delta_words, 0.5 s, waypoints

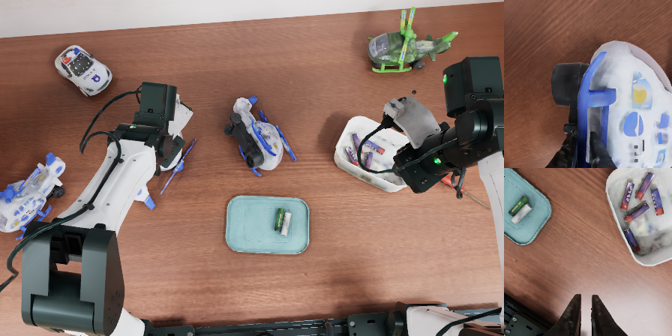R 243 647 222, -21 97 13, 81 10 58, 6. L -208 807 342, -24 87 42, 78 43 -45, 6. Camera 900, 0 95 32, 100 0 0

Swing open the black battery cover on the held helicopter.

R close 1 L right 35 up 61 near 29 tipaway 11 cw 10 tipleft 4 close 6
